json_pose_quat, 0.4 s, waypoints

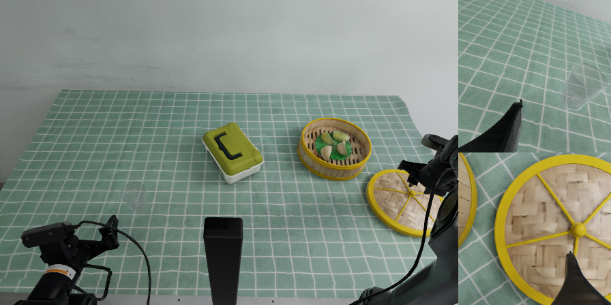R 310 -497 108, 30 -19 -94, -55 -84 -1, 32. L 171 307 130, 92 3 -39, 12 -97 22, 100. Camera -128 -4 739, 65 1 -76, 1 -100 1
{"right": {"position": [0.310, -0.497, 0.108], "rotation": [0.047, 0.943, -0.282, 0.172], "gripper": 0.032}, "left": {"position": [0.171, 0.307, 0.130], "rotation": [0.057, 0.826, 0.114, 0.549], "gripper": 0.100}}

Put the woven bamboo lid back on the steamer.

{"right": {"position": [0.328, -0.516, 0.051], "rotation": [0.051, 0.943, -0.279, 0.172]}}
